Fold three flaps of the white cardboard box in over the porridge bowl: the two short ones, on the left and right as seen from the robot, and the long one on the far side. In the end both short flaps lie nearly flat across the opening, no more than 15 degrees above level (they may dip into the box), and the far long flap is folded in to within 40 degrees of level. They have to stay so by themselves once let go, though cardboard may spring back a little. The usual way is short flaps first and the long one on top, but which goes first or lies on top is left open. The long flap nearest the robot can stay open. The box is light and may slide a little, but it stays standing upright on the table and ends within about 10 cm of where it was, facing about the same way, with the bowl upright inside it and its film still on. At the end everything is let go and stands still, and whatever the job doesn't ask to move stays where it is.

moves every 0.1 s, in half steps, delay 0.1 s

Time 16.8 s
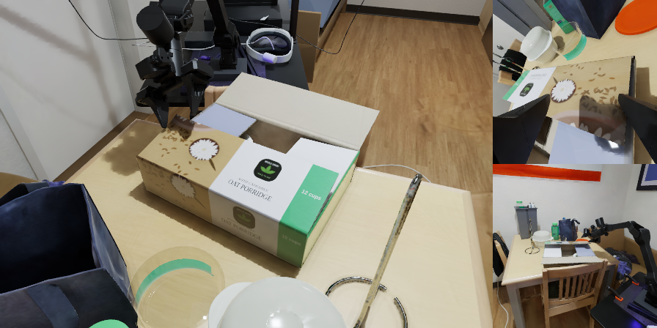C540 R461602408516561422419553525086

R509488511503496505500
R508458512
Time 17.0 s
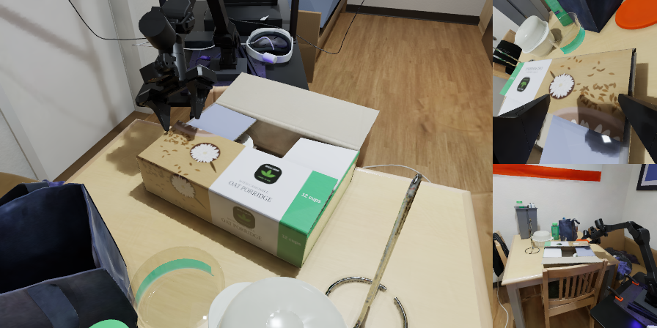C540 R462604409516563424417550524086

R515430523498494511500
R521420536495490522500
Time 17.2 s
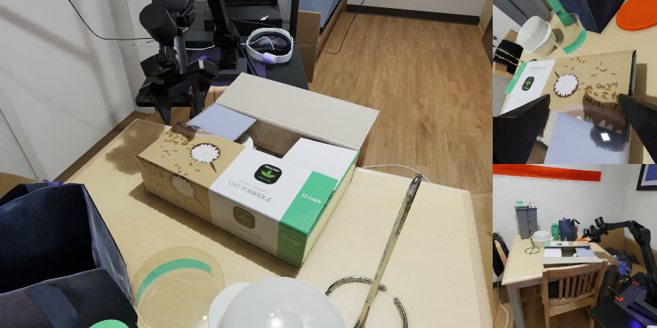C540 R463600410516564425417550524086

R530424545495486532500
R532430548494484535500
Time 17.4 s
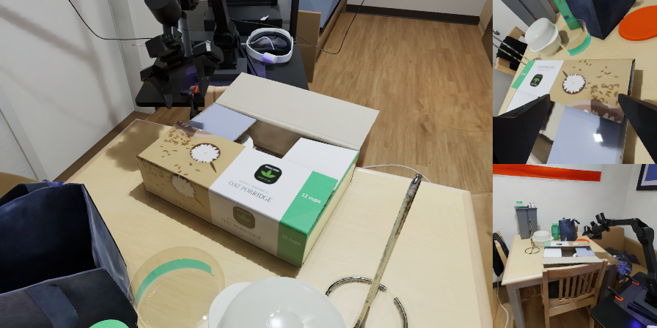C540 R466590414514564424411542519086

R523448538494488528500
R516466528496492519500
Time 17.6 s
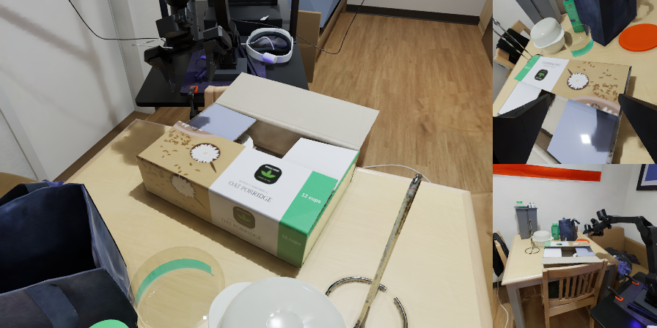C540 R468585418511564424407534515086

R506486513498496508500
R502496503
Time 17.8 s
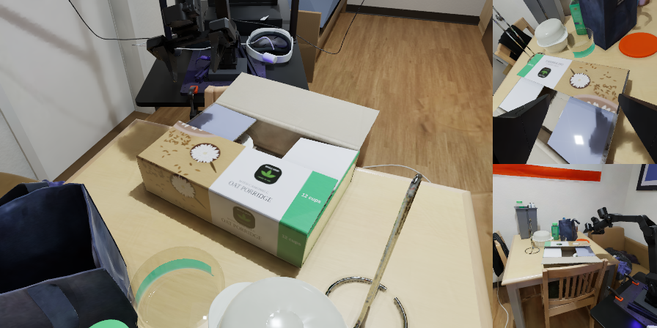C540 R470580421510563423404527510086

hold
hold
